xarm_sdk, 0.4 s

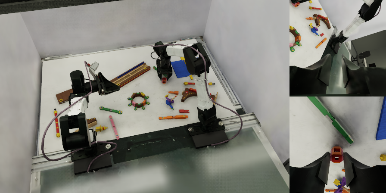R 388 -183 34, 23 -5 -97, -15 -99 1, 29. L 195 126 244, 20 -98 -6, -46 -15 88, 24. Camera -595 162 1148, 61 -14 -78, -22 -98 0
right.set_servo_cartesian([388.3, -183.4, 33.7, 179.1, -13.4, -8.7])
right.set_gripper_position(293)
left.set_servo_cartesian([194.5, 125.5, 243.6, 94.1, -28.7, 9.7])
left.set_gripper_position(237)

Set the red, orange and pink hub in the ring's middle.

right.set_servo_cartesian([337.6, -69.6, 101.5, 180.8, -16.0, 16.4])
right.set_gripper_position(0)
left.set_servo_cartesian([194.5, 125.5, 243.5, 94.1, -28.7, 9.6])
left.set_gripper_position(234)
